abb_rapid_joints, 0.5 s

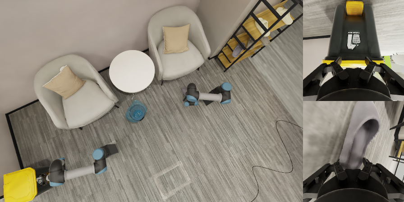R joints -121 -4 113 -173 -121 42, 147 -592 -549, 24 -58 -78, 32 -71 63, 68. L joints -105 -23 92 -224 -87 -182, 62 1660 -184, 18 89 -41, -98 19 0, 81. Camera -149 265 1869, 22 -11 -97, -46 -89 0
T_ROB_R: MoveAbsJ [-121.5,-4.0,112.8,-173.3,-120.8,41.7], vmax, fine, tool0;
T_ROB_R: g_MoveTo 67.8;
T_ROB_L: MoveAbsJ [-104.9,-23.0,91.7,-224.0,-86.5,-181.8], vmax, fine, tool0;
T_ROB_L: g_MoveTo 80.8;

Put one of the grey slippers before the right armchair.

T_ROB_R: MoveAbsJ [-121.5,-3.8,113.0,-173.5,-120.7,41.7], vmax, fine, tool0;
T_ROB_R: g_MoveTo 67.9;
T_ROB_L: g_MoveTo 80.5;
